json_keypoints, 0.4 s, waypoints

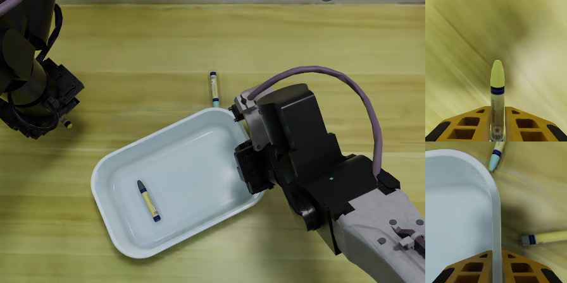R 283 -60 53, 37 34 -86, 47 -87 -14, 5. L 322 234 84, 8 14 -99, 77 -64 -3, 10. Camera 134 -21 647, 26 3 -96, 4 -100 -2
{"right": {"points": [238.2, -101.1, 156.5, 277.3, -49.8, 54.5, 288.8, -71.2, 51.2]}, "left": {"points": [312.8, 217.5, 202.9, 333.6, 224.3, 84.0, 310.6, 243.3, 84.8]}}

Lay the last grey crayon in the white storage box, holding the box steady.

{"right": {"points": [238.2, -101.1, 156.5, 278.3, -51.7, 54.2, 287.7, -69.1, 51.5]}, "left": {"points": [245.0, 155.0, 247.6, 266.9, 156.4, 129.2, 257.6, 174.1, 129.4]}}
